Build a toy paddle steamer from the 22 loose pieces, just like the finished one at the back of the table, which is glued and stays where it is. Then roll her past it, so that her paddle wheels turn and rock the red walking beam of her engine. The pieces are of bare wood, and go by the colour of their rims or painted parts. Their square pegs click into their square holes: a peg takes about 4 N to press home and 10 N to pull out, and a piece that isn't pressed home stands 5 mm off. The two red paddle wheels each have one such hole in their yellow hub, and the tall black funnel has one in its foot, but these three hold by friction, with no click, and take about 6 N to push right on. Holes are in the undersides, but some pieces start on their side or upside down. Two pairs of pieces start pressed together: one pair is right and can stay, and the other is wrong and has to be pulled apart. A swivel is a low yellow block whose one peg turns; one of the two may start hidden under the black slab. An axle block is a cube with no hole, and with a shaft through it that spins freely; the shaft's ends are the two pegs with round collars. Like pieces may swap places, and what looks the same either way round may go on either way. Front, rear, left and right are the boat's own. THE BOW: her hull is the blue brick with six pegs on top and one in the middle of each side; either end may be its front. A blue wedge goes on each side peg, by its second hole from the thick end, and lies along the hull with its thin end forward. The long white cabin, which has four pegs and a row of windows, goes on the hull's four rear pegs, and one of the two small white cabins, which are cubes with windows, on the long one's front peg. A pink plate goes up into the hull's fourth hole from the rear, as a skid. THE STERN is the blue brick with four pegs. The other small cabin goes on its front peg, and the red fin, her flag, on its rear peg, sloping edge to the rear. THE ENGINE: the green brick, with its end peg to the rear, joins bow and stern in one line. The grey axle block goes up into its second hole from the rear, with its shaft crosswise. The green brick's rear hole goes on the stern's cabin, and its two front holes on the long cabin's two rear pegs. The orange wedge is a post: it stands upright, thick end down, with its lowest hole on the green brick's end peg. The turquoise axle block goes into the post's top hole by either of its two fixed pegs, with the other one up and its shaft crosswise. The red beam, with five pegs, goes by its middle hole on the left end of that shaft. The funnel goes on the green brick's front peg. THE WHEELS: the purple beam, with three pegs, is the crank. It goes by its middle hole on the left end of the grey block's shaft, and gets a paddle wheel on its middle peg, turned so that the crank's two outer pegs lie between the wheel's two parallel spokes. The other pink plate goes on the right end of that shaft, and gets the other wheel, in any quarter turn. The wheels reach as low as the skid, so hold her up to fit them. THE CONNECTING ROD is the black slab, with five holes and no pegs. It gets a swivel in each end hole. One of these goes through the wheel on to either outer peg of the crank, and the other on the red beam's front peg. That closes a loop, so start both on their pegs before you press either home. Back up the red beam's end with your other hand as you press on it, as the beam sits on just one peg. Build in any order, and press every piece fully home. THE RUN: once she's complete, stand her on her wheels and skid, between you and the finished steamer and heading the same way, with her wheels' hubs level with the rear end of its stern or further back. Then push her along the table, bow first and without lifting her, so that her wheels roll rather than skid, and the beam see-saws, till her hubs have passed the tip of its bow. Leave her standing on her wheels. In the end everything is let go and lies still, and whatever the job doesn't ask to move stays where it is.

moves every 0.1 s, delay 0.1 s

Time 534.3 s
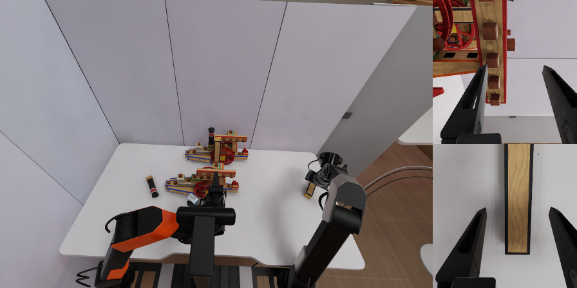C546 R628687373527587541581502442059 L505648354500501600500400501053

R503500501
R502500500
R503500500
R502500500
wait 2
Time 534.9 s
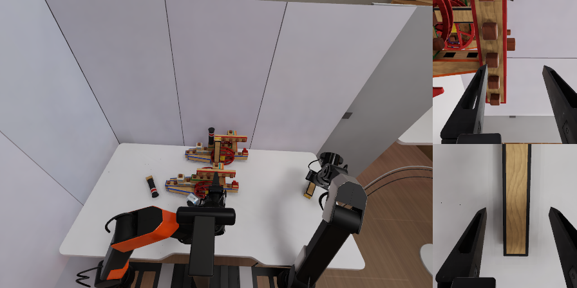C546 R628687373528587541581502441059 L505648354500501600500400501053

hold
R503508504499500499500
R505515506
R504519507
R503517505
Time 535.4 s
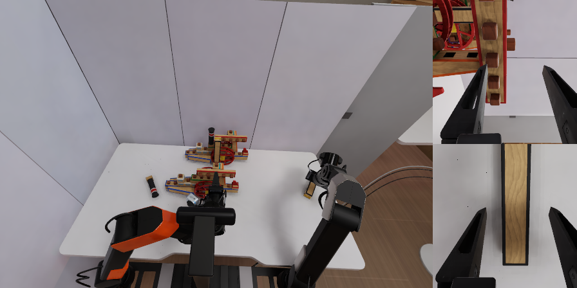C546 R630689375529586541581501441059 L505648354500501600500400501053

R502514504
R502511503
R502510503
R502509502
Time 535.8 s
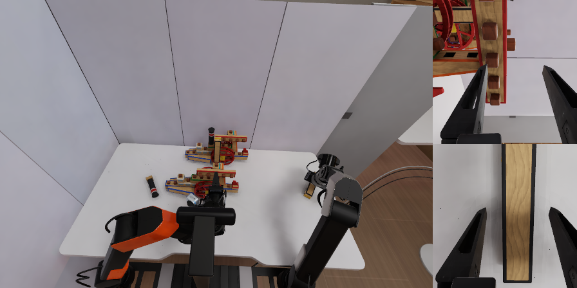C546 R631694377529587541581501441059 L505648354500501600500400501053

R501507502499499501500
R501507501
R501507502
R501505502500500500460
